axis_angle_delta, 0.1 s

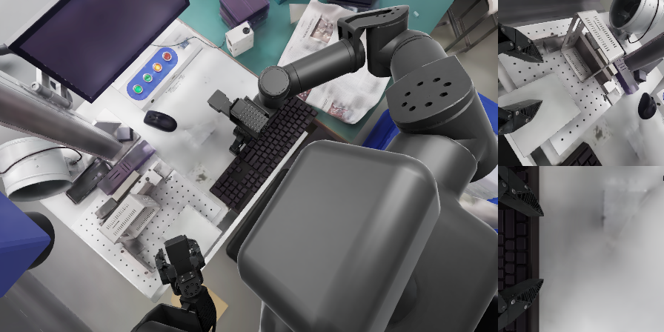R 298 -160 17, 5 0 -100, -1 -100 0, 103. L 246 238 100, 57 -1 -82, -47 -82 -32, 68. Camera 152 18 839, 10 -13 -99, -79 -62 0

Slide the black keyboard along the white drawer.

right position: 0.1 0.0 2.0; rotation: 0.13 0.75 0.65 0.3
left position: -1.9 1.2 0.6; rotation: 0.58 0.10 -0.81 9.9; gripper: 6.0
